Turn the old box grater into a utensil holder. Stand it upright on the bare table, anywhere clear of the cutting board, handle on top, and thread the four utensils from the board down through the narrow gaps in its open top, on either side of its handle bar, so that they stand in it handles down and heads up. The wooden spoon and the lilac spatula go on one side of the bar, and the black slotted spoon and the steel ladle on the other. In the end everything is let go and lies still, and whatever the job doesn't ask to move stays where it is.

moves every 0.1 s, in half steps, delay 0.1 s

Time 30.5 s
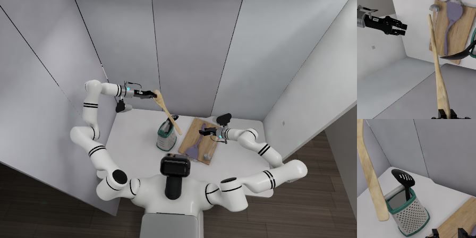C557 R545749393450572549583523551035e622691312 L477707422576556533436572526007e408690351

R496544512500518491500 L454488498511502513493
R494540515502518492500 L453488500511502513493
R501560516497528492500 L446488499514504516493
R493548510499518493500 L454488501511500513493
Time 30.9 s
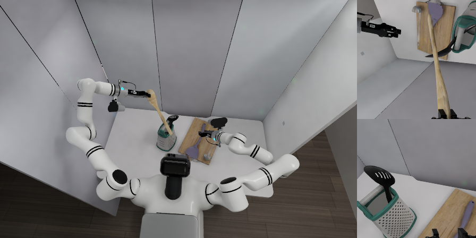C557 R547762396466576556594520530035e619697320 L467705421570561536429561536007e406686349

R491544513501518494500e465572536 L463486501512502511493
R496562516497528492500e452586540 L460488504515504515493
R492554507496520495500 L465490507510502512493
R488546510497518496500 L485492517511502513493
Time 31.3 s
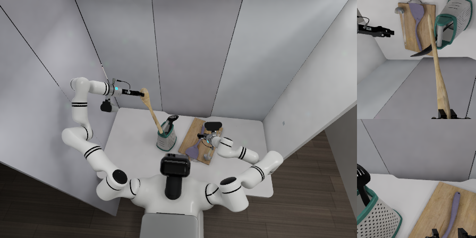C557 R547773399480578559598515513035e611711328 L459704421566564540425550543007e404683347

R501560516497528494500 L498494526514504516493
R491550509497520494500 L502492522511502513493
R490548511498520495500e440556521 L521494533512502511493
R497560514497528492500e429560519 L537498546515504515493
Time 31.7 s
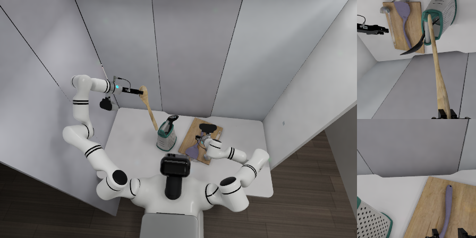C557 R547783401494580560599511496035e602721334 L458703425560567544421539548007e407680348

R491552504496522495500 L537496537511504510493
R486546509497520496500 L539500534509504509493
R498550512497524494500 L537506537511504510493
R490550506497520494500 L542504536511504508493
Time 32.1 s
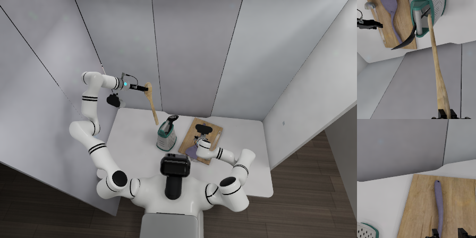C557 R548795404509581558597506477035e590729337 L465704433555569547420528553007e412679352

R491526504499510497500 L523500521506500505493
R495522502499508497500e477492518 L518508505
R501524507499512497500e476488521 L516516499
R496522507497510496500 L514522498
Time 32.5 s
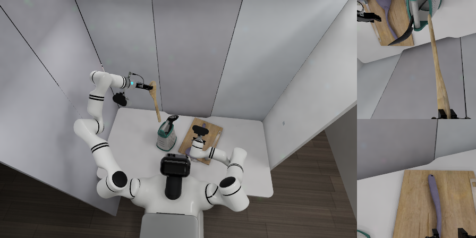C557 R547801405517582555594503467035e582731339 L470706436553569549419523554007e415680354

R495518504499508497500 L511516501
R493516501498506499500 L509510500
R496512503e488488514 L506508501
R496510503500504500500e489484517 L506508501502502501493e503516504
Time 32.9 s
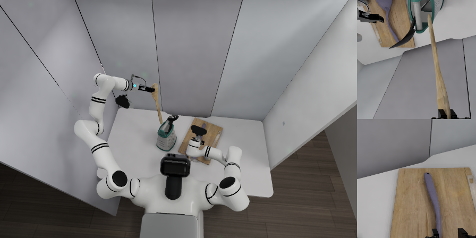C557 R547805405521582553592501462035e578731341 L472709436553569549419523554007e415682354

R502508505499504497500 L506508501e503516504
R502510505499504497500 L505512498
R495512502500504500500 L505510498
R496506500 L504504502
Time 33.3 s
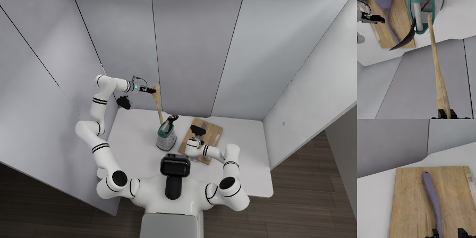C557 R547807406524582552591500459035e576730343 L474711435553569549420523555007e415685355

Re495490509
Re498490508
R501498503
hold
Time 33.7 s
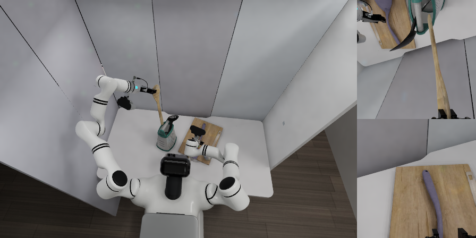C557 R547808406524582552591500458035e575729344 L474711435553569549420523555007e415685355

hold
hold
hold
R504512509 L508516493502498501493
R509526518 L515534488504498502493
